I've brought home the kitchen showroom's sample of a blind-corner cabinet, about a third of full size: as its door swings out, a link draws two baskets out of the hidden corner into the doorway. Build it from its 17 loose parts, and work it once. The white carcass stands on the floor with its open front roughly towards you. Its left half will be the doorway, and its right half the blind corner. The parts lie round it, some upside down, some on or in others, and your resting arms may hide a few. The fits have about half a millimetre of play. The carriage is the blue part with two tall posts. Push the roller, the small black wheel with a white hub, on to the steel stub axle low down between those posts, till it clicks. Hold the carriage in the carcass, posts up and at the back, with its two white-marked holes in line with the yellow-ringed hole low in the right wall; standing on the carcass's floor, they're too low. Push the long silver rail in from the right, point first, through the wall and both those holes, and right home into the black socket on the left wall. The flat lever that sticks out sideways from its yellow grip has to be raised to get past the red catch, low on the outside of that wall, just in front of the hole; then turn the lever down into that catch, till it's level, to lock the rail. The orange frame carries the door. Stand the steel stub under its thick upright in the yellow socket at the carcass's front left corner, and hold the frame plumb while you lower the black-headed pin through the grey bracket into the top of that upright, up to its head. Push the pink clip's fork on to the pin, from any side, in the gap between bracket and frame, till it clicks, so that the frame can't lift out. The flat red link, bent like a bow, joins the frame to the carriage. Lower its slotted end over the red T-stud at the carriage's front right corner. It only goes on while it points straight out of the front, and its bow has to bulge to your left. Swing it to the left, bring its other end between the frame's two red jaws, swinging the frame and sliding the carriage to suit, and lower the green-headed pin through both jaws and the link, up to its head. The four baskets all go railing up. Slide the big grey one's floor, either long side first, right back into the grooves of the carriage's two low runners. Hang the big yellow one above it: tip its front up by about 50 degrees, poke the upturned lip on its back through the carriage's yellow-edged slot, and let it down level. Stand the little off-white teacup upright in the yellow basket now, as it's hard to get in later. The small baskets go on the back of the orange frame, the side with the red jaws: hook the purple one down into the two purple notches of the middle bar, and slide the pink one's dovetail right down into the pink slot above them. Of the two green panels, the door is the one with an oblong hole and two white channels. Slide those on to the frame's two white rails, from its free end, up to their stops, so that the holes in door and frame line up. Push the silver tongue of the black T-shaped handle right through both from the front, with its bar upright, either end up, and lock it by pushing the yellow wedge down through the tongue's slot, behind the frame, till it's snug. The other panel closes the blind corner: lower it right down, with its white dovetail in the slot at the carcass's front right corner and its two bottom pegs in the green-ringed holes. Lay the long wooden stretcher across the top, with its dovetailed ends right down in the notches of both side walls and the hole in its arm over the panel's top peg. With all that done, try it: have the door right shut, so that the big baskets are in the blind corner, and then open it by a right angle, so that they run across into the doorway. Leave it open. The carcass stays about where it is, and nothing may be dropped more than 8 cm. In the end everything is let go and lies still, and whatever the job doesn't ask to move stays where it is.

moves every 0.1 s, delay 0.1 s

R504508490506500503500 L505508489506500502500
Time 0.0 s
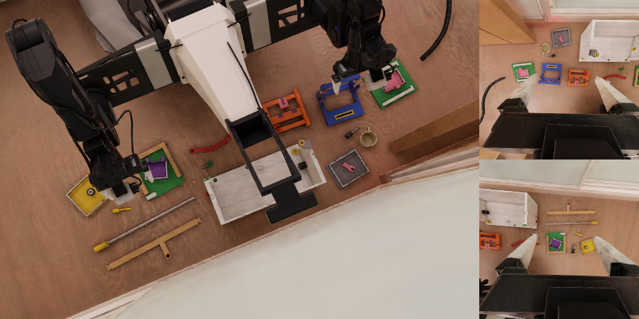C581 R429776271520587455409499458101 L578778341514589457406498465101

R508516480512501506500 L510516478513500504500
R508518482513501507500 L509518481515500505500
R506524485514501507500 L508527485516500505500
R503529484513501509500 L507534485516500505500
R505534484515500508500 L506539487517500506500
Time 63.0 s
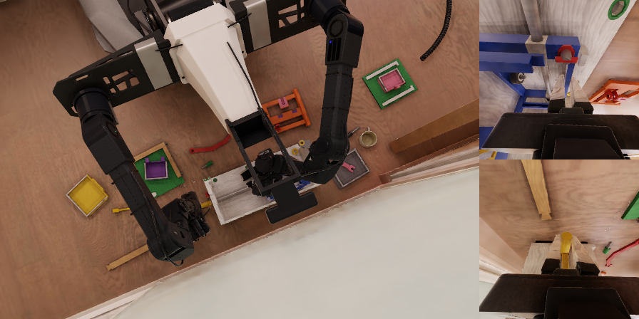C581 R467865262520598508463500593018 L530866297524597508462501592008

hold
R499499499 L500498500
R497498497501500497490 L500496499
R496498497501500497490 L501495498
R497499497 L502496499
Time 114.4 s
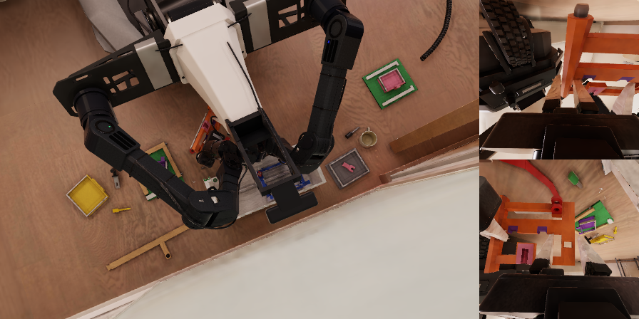C581 R468838308456588517460498408040 L478839338408501539461497408018

R498502500
R498501500500500500469
R499501500500500500469
R499500500500500500481
R499500501500501500486
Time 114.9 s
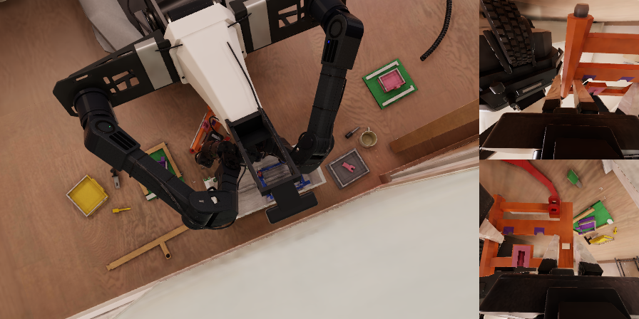C581 R467839308456588517461498408024 L478839339408501539461498408018

R499500500500501500486
R499500501500501500486
hold
hold
hold
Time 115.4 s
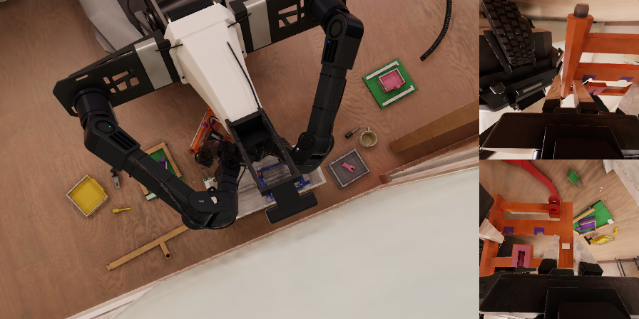C581 R467839308456588517461498408024 L478839339408501539461498408018

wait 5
L501500498499500500514
L501500498
L501501498499500500516
L501503503499502498507
L501503504
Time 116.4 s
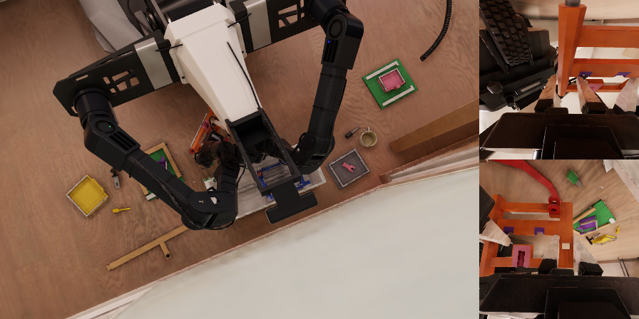C581 R467840308456588517458497409024 L478838337407500538462496407034

L500501504
L500500503
L500500503
hold
hold
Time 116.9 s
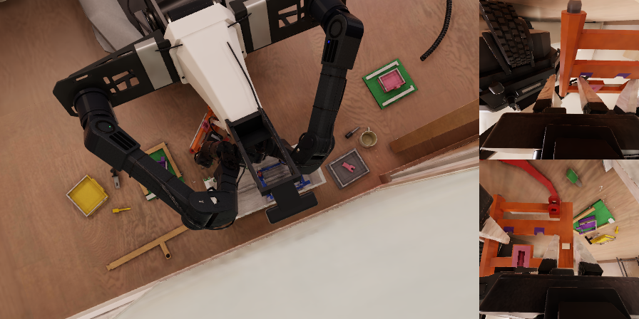C581 R467839308456588517459497409024 L478839337408502538462496408036

L514499495
L527499488
L530500484
L529498484496503496500
L524490490492509495500
L520487493489512494500
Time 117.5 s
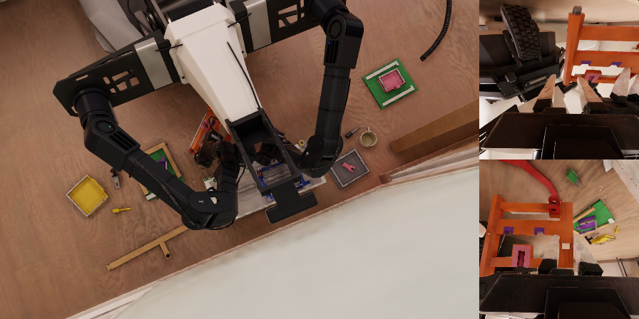C581 R467839308456588517460497409024 L488838336410504544456495410036

L516486496488513494500
L515489499488513495500
L516493501488513495500
L518498502488514495500
L519500503488514496500
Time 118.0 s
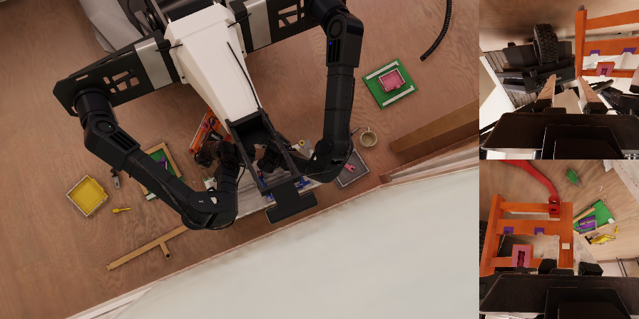C581 R467839308456588517460497409024 L497835337427526563433483428036

L521502502488514496500
L524503503488513496500
L527502501487513497500
L529501500486513497500
L530497498486512497500
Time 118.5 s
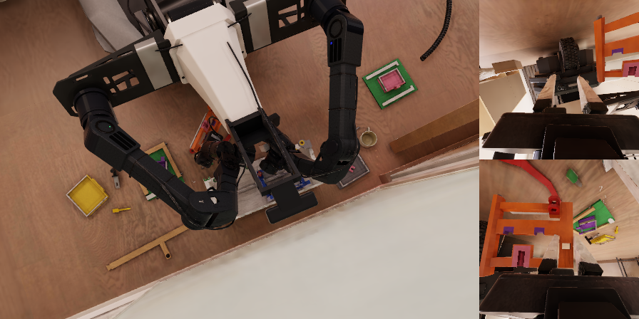C581 R467839308456588517460497409024 L508836339444543571417476450036

L531493497485511497500
L529487495485510497500
L526483492484510497500
L523479488483510498500
L523478486483510498500
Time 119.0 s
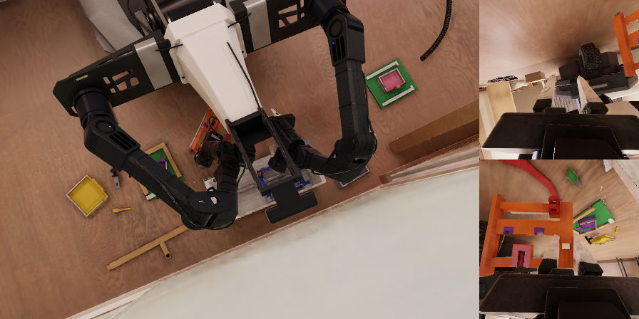C581 R467839308456588517460497409024 L521832339463562569407471476036

L526478484483510497500
L528479483483510498500
L532482484484509498500
L535486484485508498500
L527491488489505498500
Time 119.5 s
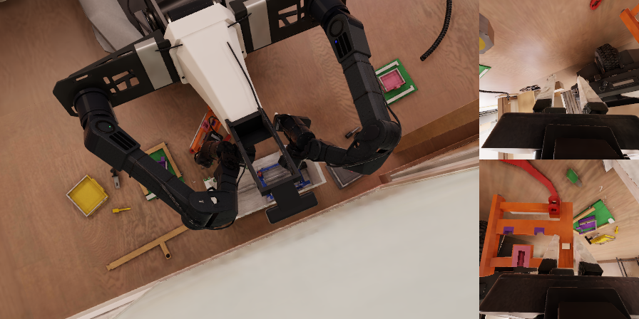C581 R467839308456588517460497409024 L534824333478580556404472503036

L529496491491504497500
L536501493491506497500
L542503495491506496500
L527502495494502497500
L527504496495502497500
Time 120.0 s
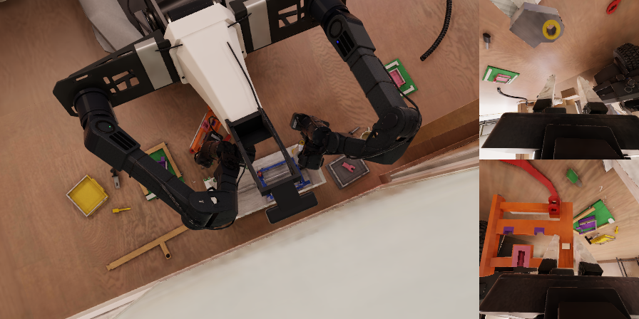C581 R467839308456588517460497409024 L549823330487588545405476519036

L532508497494506498500
L541510499494506496500
L528506498496502497500
L527507498496502497500
L532510498496506497500
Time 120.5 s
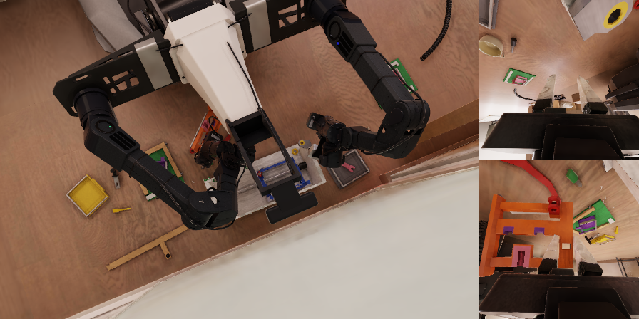C581 R467839308456588517460497409024 L562827329493592539407480530036

L540512500496507496500
L527508500497504497500
L527511500497504496500
L530515500497507497500
L537519501497508496500
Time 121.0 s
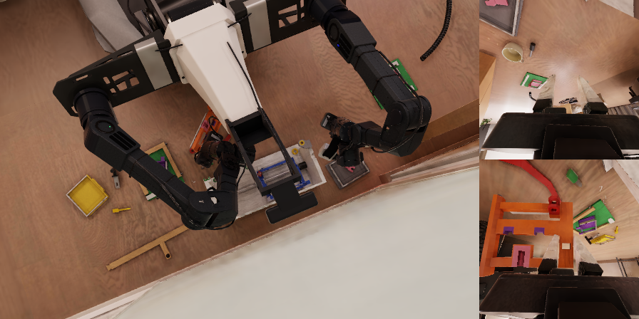C581 R467839308456588517460497409024 L576831328501594533411486543036

L525514503499505497500
L522519503500506496500
L523526500500510496500
L525530500500511496500
L521534499501512495500
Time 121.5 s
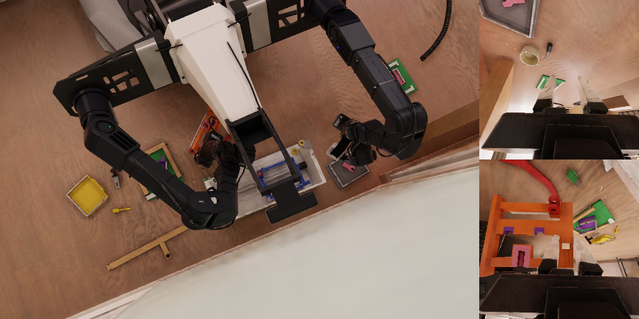C581 R467839308456588517460497409024 L588840327511595530418491557036

L516535499502512495500
L512533498501510496500
L507522501501505498500
L504518500501504498500
L502517498501506498500
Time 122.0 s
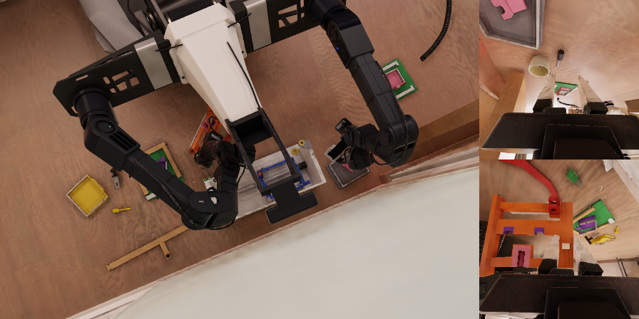C581 R467839308456588517460497409024 L594853326522593528429495570036

L501518496501506498500
L500515498501504498500
L499513497500503499500
L499511497500503499500
L500509497500503499500
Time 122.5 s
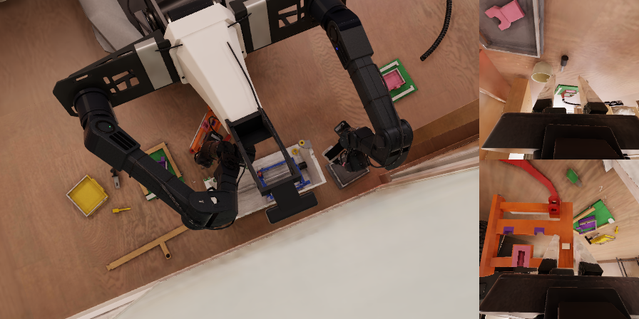C581 R467839308456588517460497409024 L595859324527592528434497575036

L500509497500503499500
L500509497
L500508497500502499500
L500505498
L500503499
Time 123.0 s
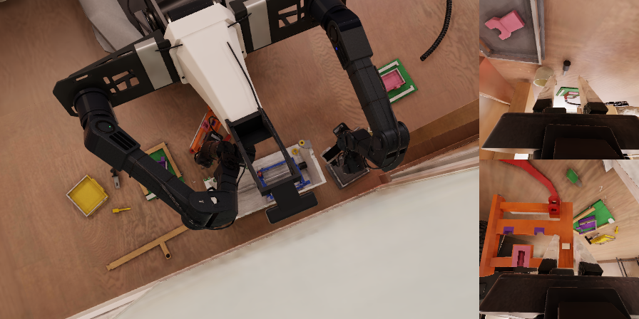C581 R467839308456588517460497409024 L595862324529592528436497577036

hold
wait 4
R501500499 L500500501
R501500499501499500490
L499500502
hold
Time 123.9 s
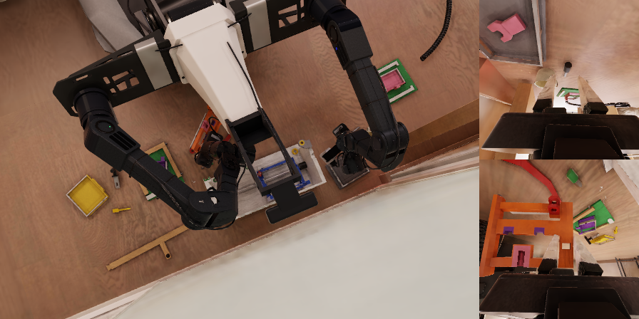C581 R467839308456588517460498408024 L595862323530592527436498577036

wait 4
R507500504498508497490
R514501508497515494490
R518500510497519492490
R518499509497519492490
R517499509498518493490
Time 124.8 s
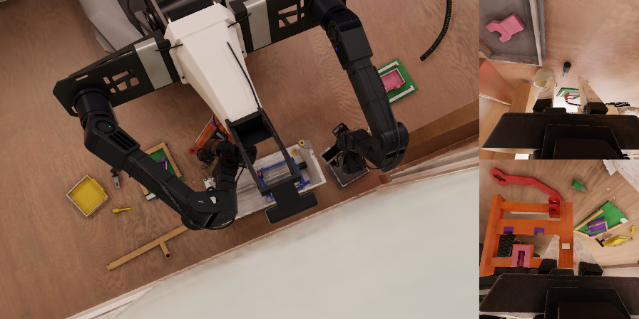C581 R472840311466591522443499418024 L595862323530592527437498577036

R517499509498518493490
R517499510499519493490
R517500511500519493490
R518500510501519494490
R518500510501519494490
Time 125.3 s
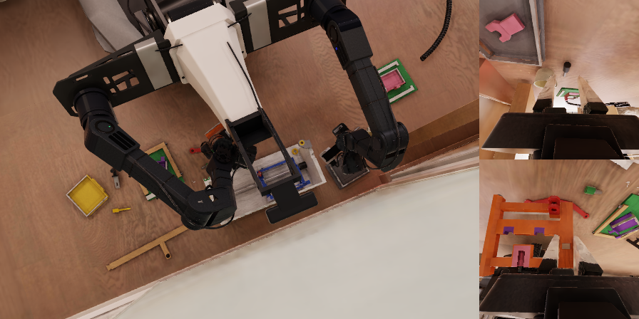C581 R480841316484595529420505440024 L595862323529592527437498577036

R518500511501519494490
R517499512502518494490
R515500513503518495490
R516500512504518495490
R516500512505518495490
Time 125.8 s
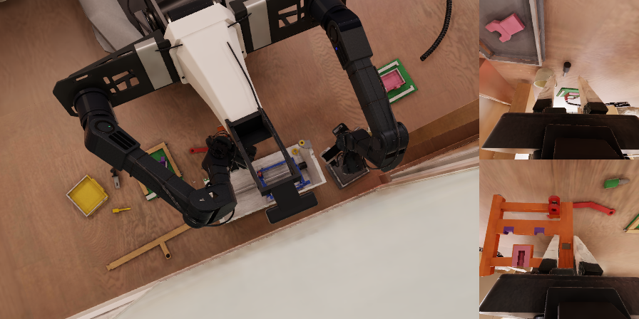C581 R489841320504594534406515470024 L595862323529592527437498577036

R517500512505518495490
R516501512505519495490
R516501512506518495490
R515500513507517495490
R516501512507518496490
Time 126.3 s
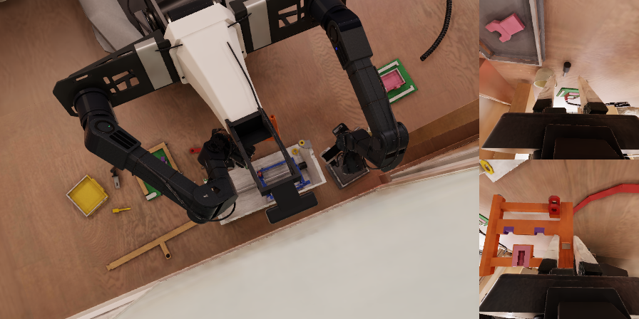C581 R498841325525589538403525506024 L595862323529592527437498577036

R516501511508518496490
R516501511508517496490
R516501511508517496490
R517502511509517496490
R517502511510516495490
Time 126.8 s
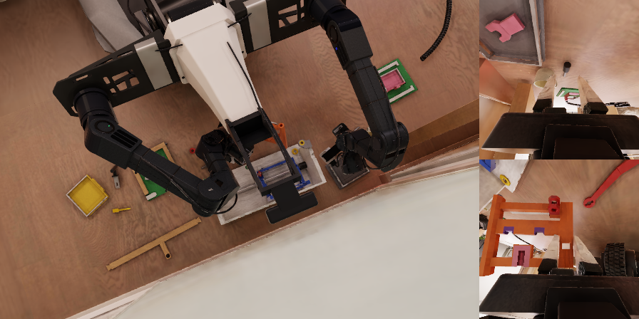C581 R505841330541582540411528536024 L595862323529592527437498577036

R517502511510516495490
R517501510511516496490
R517501511512515496490
R517501510512515496490
R517502510512515496490
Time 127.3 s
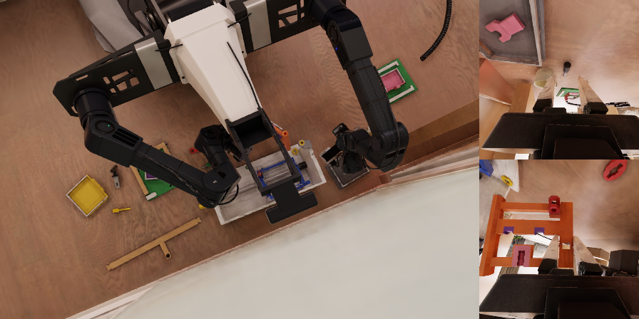C581 R514842335559569542428522566024 L595862323529592527437498577036

R517501511513514496490
R517501511513514495490
R511501506507509497490
R509504503503504498490
R511505500503503499490
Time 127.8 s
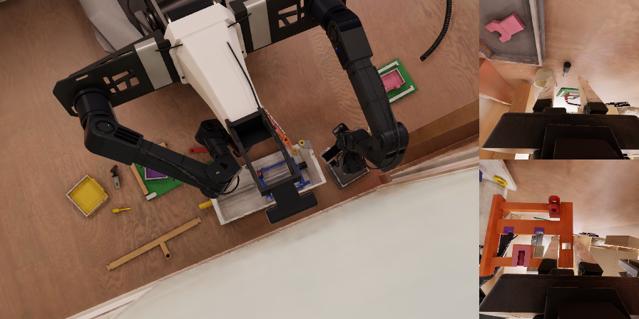C581 R520843339569559541441513580024 L595862323529592527437498577036

R514505497503504498490
R511504497502503499490
R509503498502502499490
R508503500
R509503499502503499490
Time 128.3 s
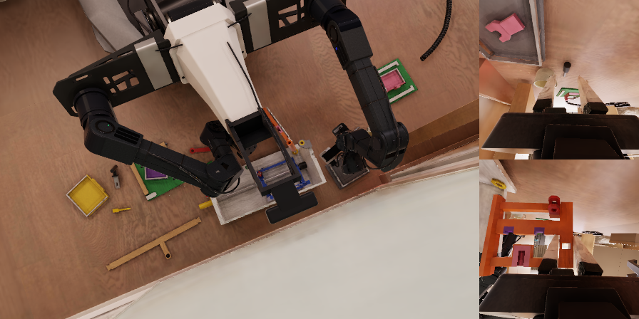C581 R524845339571557541444510582024 L595862323529592527437498577036

R508502499502503499490
R506502499
R504500499
R503499499
R502498499
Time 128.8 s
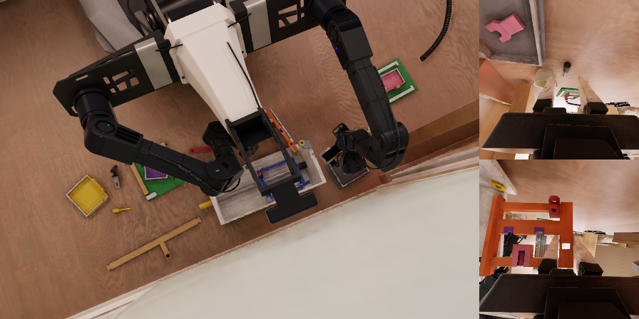C581 R526846339572556541446509583024 L595862323529592527437498577036

R502498499
R503499499
R502499499
R502499500
hold
hold
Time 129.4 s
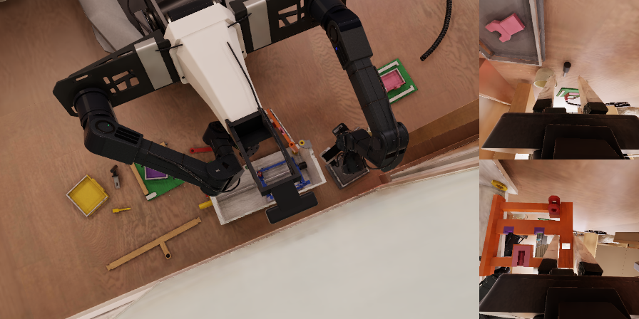C581 R527846338573556540446509584024 L595862323529592527437498577036

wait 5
R501501499500500502490
R502502498499500503490
R502504498498500504490
R503504498498500504490
R503502498
R503500498
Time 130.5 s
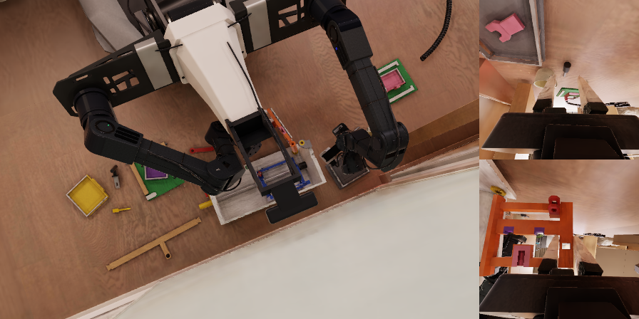C581 R527848339569560540445508583024 L595862323529592527437498577036

R502499497
R501499497
R501499497
R501500497
R501500498
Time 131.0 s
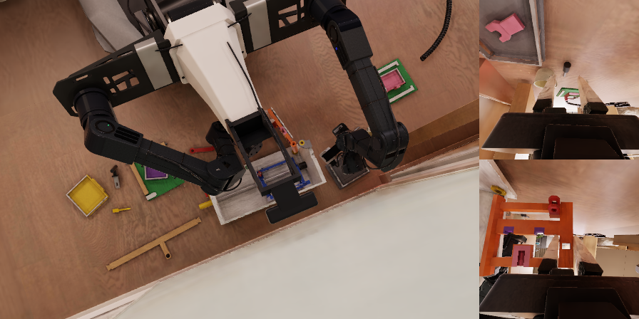C581 R527848339569560540445508583024 L595862323529592527437498577036

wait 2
R500500499
R499500498
R499503499
R499506499
R498507501
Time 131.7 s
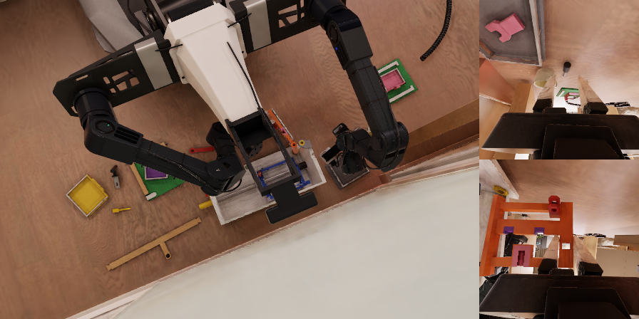C581 R528848338569560539446508584024 L595862323529592527437498577036

R498508501
R497509503
R497507503
R497505502
R496505503
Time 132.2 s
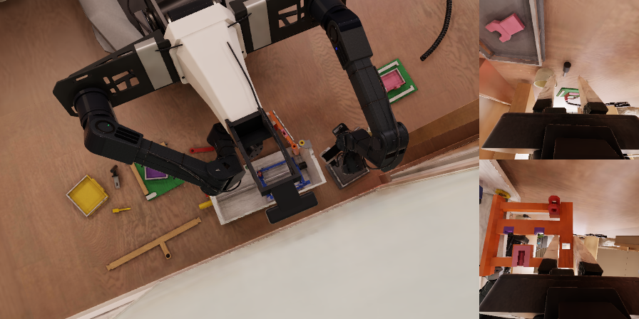C581 R529849337570560539446508584024 L595862323529592527437498577036

R496505502
R496505502
R496504502
R497503502
R497502502
R497502503
R498501502
R498501502
R499501502
R499501501
R500500500
R500500500
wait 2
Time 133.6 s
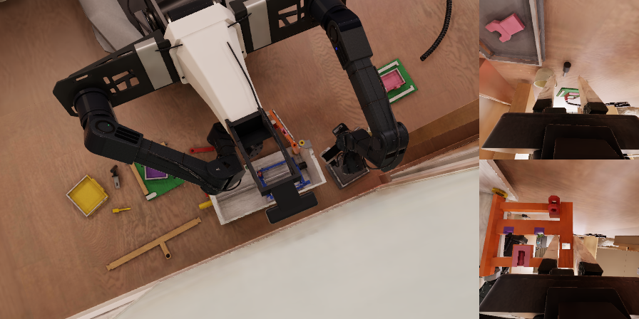C581 R528849338570559540446509584024 L595862323529592527437498577036

hold
R502498498499501502490
R504496498499501504490
R505495497500501505490
R506494497500501505490
R507493497499500506490
R506495497499501505490
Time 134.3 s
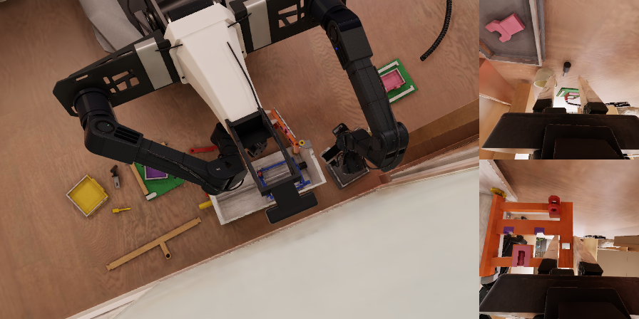C581 R529848338565565539445505583024 L595862323529592527437498577036

R507495497499501505490
R508495497499501506490
R507496496499501505490
R505497496
R503499497
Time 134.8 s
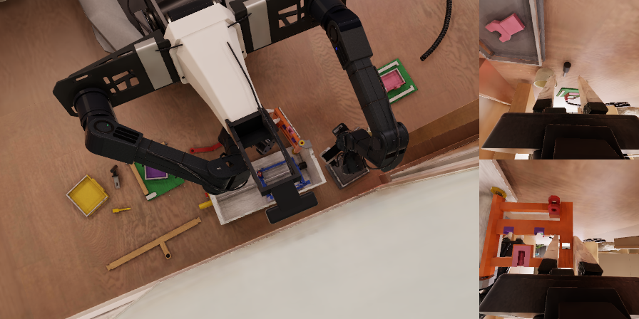C581 R531847339559571539445501583024 L595862323529592527437498577036

R502499497
R502499497
R502499497
R502499497
R502499498
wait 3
R499501499500500497490
R496503499501500494490
R494505500501500493490
R492505503501499493490
